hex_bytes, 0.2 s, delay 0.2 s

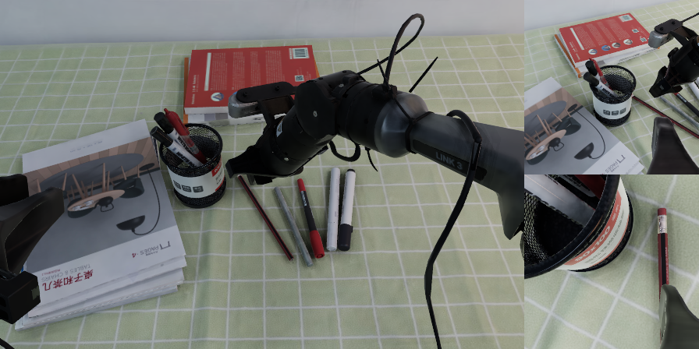R -18 500 398, -36 89 29, 87 20 45, 21. L -174 252 181, 37 42 83, 91 0 -40, 26. Camera 558, -2 78 62, 100 3 0

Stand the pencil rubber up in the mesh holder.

800800800800800800CC6800800800800800800BA9
